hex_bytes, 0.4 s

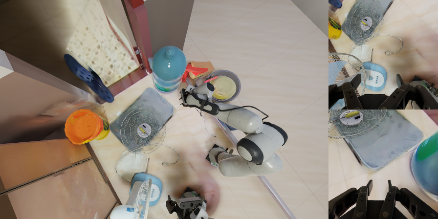R 155 1072 259, -44 90 -6, -20 -4 98, 42. L 71 804 -391, -27 95 18, 96 28 -6, 87. Camera 1191, 0 99 17, 100 0 0

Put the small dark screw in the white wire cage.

61293C7757CF8908BD766800800800800800800015
